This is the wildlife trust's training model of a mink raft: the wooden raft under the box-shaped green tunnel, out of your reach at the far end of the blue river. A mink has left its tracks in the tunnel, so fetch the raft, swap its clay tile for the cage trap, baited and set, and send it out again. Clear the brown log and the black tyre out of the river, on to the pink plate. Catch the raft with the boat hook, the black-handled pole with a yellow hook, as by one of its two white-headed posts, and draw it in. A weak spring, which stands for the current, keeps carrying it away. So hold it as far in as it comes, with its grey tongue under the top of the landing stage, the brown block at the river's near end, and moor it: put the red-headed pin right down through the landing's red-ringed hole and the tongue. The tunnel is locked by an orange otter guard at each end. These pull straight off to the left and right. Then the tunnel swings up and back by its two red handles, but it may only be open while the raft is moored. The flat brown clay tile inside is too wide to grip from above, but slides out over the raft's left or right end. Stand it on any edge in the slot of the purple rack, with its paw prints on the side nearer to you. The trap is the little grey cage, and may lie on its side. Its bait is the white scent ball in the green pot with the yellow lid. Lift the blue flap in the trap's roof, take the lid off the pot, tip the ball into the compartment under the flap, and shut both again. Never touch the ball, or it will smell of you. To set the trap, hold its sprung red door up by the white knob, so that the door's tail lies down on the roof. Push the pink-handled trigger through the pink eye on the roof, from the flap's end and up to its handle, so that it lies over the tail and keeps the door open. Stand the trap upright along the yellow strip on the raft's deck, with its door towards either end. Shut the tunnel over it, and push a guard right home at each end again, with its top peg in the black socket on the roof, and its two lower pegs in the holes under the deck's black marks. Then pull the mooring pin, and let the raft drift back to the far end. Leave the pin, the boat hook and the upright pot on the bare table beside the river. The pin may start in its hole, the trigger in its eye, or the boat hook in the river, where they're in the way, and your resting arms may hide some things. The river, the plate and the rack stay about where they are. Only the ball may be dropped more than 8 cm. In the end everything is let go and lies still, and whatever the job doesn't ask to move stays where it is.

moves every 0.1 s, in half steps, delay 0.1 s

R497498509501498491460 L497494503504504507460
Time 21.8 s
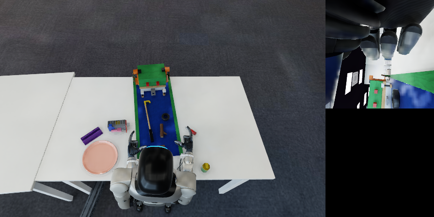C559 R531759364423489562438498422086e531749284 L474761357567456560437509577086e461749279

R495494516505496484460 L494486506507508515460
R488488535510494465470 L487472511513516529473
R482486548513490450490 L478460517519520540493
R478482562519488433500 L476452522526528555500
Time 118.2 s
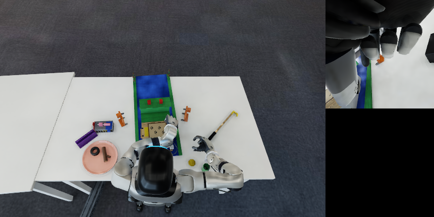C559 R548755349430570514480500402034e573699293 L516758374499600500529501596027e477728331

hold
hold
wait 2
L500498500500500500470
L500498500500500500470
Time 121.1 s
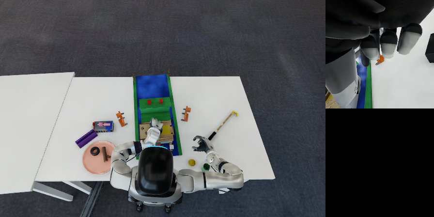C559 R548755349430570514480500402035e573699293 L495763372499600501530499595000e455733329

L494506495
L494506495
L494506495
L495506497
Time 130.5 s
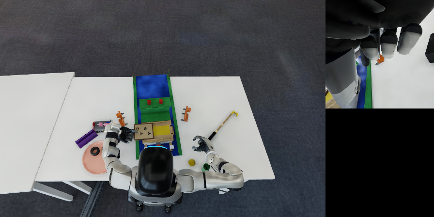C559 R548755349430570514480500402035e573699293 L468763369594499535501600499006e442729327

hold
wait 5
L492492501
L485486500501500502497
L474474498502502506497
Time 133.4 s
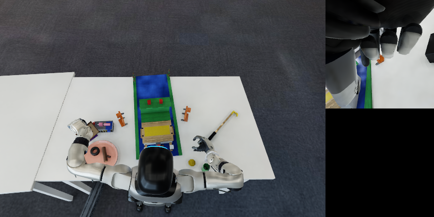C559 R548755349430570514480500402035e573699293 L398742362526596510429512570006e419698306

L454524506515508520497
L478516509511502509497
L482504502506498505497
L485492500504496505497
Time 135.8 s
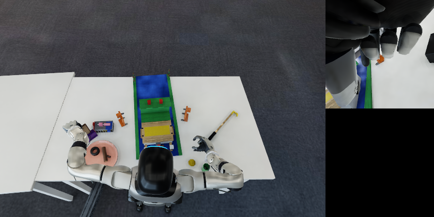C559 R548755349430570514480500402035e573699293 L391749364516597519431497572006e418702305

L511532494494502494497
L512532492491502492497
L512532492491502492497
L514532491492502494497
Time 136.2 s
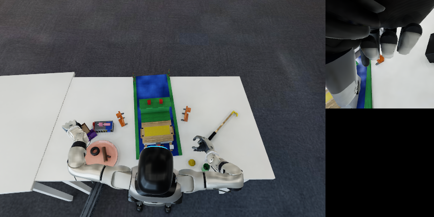C559 R548755349430570514480500402035e573699293 L390749365515597520431496572006e418702305

L514532491492502494497
L514532491492502494497
L515532489491500492497
L515532489491500492497
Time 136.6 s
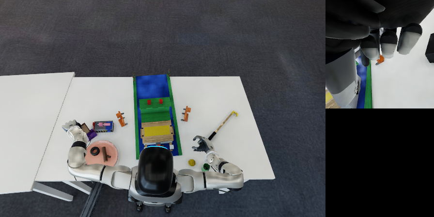C559 R548755349430570514480500402035e573699293 L390749365515597520431496572006e418702305

L514522491491504492497
L515510493494506494497
L513500494494508494497
L511490496496508495497
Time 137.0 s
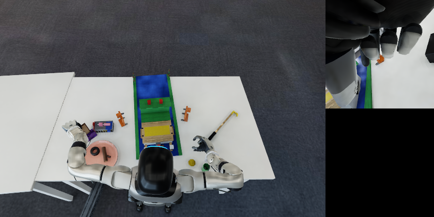C559 R548755349430570514480500402035e573699293 L391749364516597518433498574006e418702305

L508492499499504496497
L506496500
L507500502
L504500501
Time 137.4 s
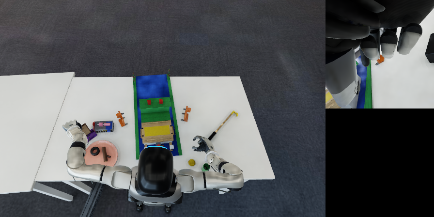C559 R548755349430570514480500402035e573699293 L391747364517597517434499575006e418700305

hold
hold
hold
hold
hold
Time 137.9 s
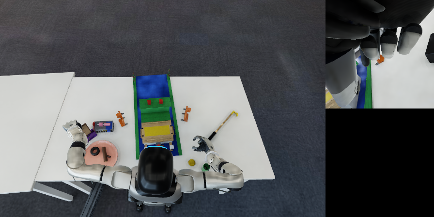C559 R548755349430570514480500402035e573699293 L392748364518597517434499575006e418700305

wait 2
L500504500
L502508499
L502512499
L501516497
L502520499
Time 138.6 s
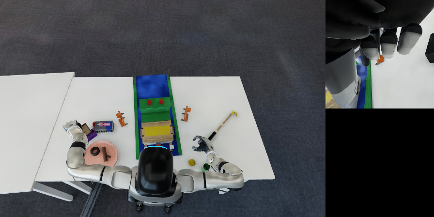C559 R548755349430570514480500402035e573699293 L392748364518597518434499575006e418701305

L502524499
L502520499
L499520498
L499522498
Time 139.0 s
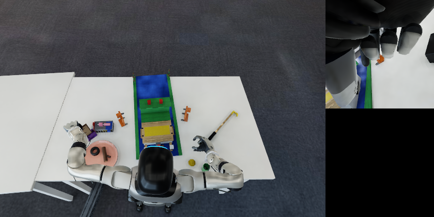C559 R548755349430570514480500402035e573699293 L392750364518597518434499575006e418702305

L499524498
L501516497
L501510497
L501508497
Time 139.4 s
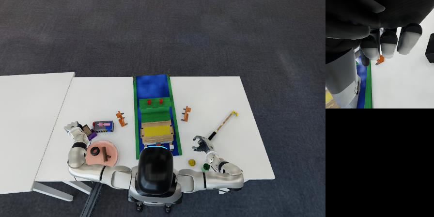C559 R548755349430570514480500402035e573699293 L392752364519597518434499575006e418703305

L501508497
L501508497
L499506498
L500504500
hold
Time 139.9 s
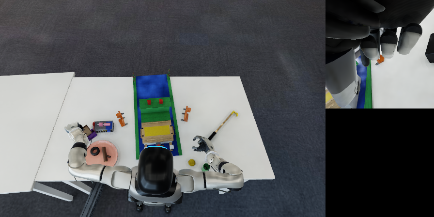C559 R548755349430570514480500402035e573699293 L392753364519597517434499575006e418703305

hold
hold
hold
L500500500500500500523
L500500500500500500523
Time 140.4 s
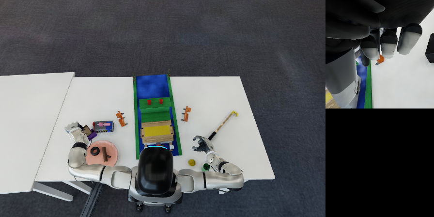C559 R548755349430570514480500402035e573699293 L392753364518597517434499575009e418703305

L500500500500500500514
hold
hold
hold
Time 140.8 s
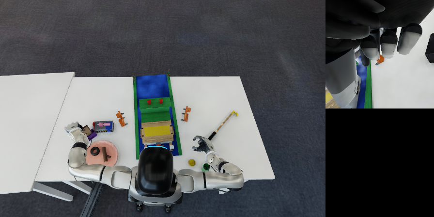C559 R548755349430570514480500402035e573699293 L392753364518597517434499575021e418703305

hold
L500492500
L500486500
L502470499
L500454500
L515434522504516499500
L532422547507534496500
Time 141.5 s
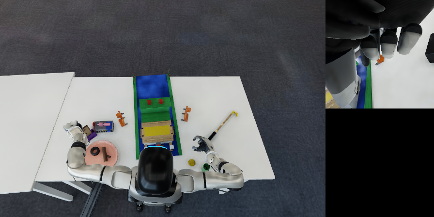C559 R548755349430570514480500402035e573699293 L392746365519597517435500576021e419701305

L557442562505556494500
L570470564503566495500
L581520558499570496500
L581550552499566496500
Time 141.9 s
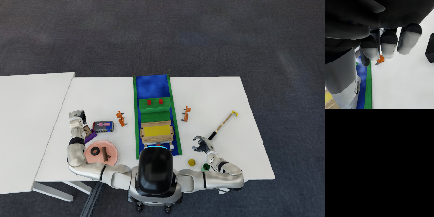C559 R548755349430570514480500402035e573699293 L404740377528595511468498595022e420702310

L565586532497552497500
L550606520497540499500
L525572507498522501500
L506530500500510500500
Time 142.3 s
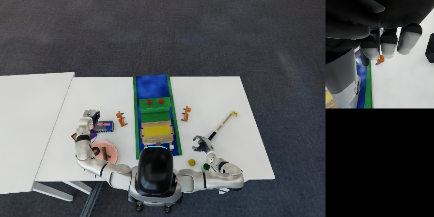C559 R548755349430570514480500402035e573699293 L415756382532595501494501600022e423710316

hold
L505500503
L507500502
L507500502
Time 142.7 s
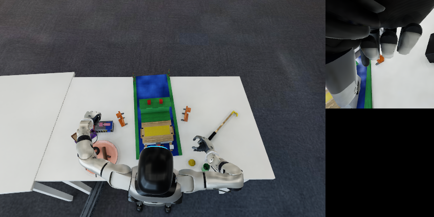C559 R548755349430570514480500402035e573699293 L414757381531595501495501600022e424711317

L505498503
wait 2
L503498503
L503498503
hold
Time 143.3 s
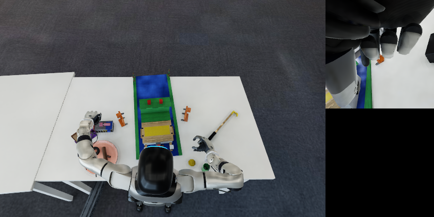C559 R548755349430570514480500402035e573699293 L415756381532595501495500600022e424711317

hold
hold
L500506500500498500509
L500512500500498500509
L498522501500498500505
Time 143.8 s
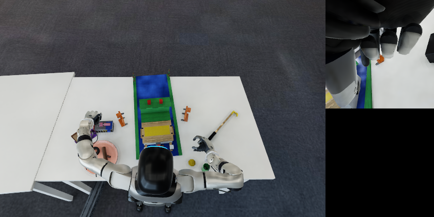C559 R548755349430570514480500402036e573699293 L415757382532595501495500600028e424712318

L496534499
L492536496
L492534496
L494522495
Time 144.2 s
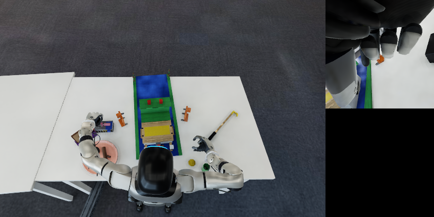C559 R548755349430570514480500402036e573699293 L415762382533594502494500600028e426714319

L494512495
L495504497
L494504495
L497502497
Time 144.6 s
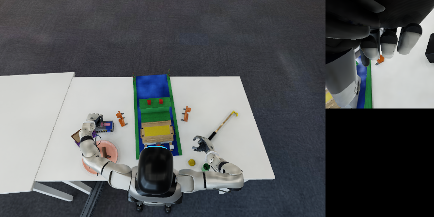C559 R548755349430570514480500402036e573699293 L415763382533594502494500600028e427715320

hold
L495502497
L495502497
L495500497
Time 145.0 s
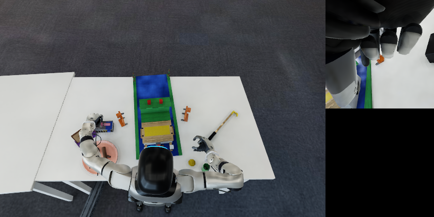C559 R548755349430570514480500402036e573699293 L415764382532595502494500600028e427715320

hold
L497500499500500500469
L498500501500500500469
L500500500500500500487
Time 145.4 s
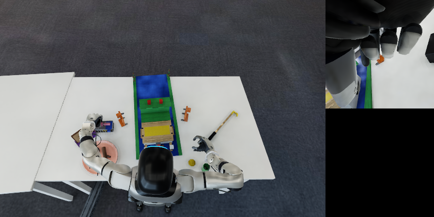C559 R548755349430570514480500402036e573699293 L414764382532595502494500600016e427715320

L500500500500500500487
L503500501500500500487
hold
hold
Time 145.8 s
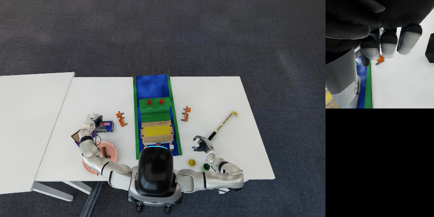C559 R548755349430570514480500402036e573699293 L414764382532595502494500600016e427715320

hold
hold
L500492500
L499482498
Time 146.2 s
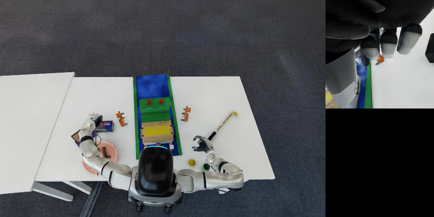C559 R548755349430570514480500402036e573699293 L414764382532595501494500600016e426715319

L502464499
L503446501
L511414503
L520392502
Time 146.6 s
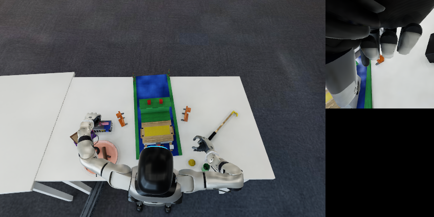C559 R548755349430570514480500402036e573699293 L413754380529596499493503600016e423709316

L530370503505502496490
L543360503506504494490
L554372500506502494490
L564390497505502494490
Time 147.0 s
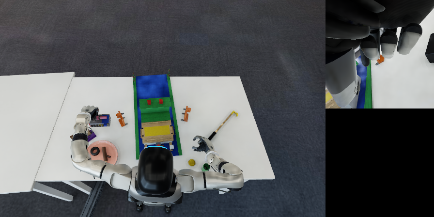C559 R548755349430570514480500402036e573699293 L417734379529596500492502600016e421701312

L580416496503502495490
L589430495505500496490
L603454493
L611468492506498498490
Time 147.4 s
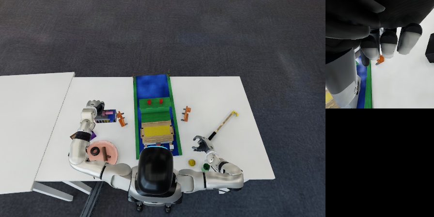C559 R548755349430570514480500402036e573699293 L431723378531595500492503600016e421697312

L623484491506498498490
L629494491506498500490
L631512490506498500490
L630522493506496500490
